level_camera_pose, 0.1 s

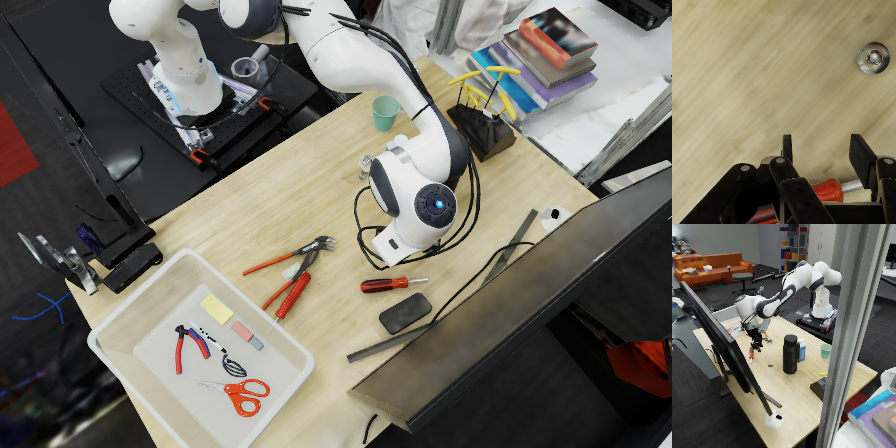R 148 947 431, -2 97 24, 99 6 -16, 47. Camera 1029, 0 89 46, 100 0 0
R537737358498597524599506484047

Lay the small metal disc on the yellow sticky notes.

R544740364503596526597504475047
